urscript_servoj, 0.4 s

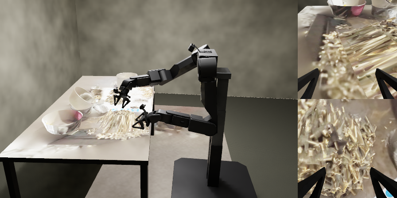R joints -57 11 55 -52 -47 27 55, 600 -10 101, 29 46 -84, 85 -53 0, 78. L joints -5 -5 1 105 6 -1 -33, 437 220 76, 92 -3 -39, -3 -100 1, 99. Camera 145 1778 819, 12 -93 -34, -99 -13 0
servoj([-0.9875, 0.1862, 0.9532, -0.8990, -0.8158, 0.4773, 0.9657]) # right
rq_move(57) # right
servoj([-0.0891, -0.0878, 0.0124, 1.8328, 0.1002, -0.0140, -0.5760]) # left
rq_move(2) # left

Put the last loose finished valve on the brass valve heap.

servoj([-0.6874, 0.4354, 0.7817, -1.3813, -0.7517, 0.0226, 1.0510]) # right
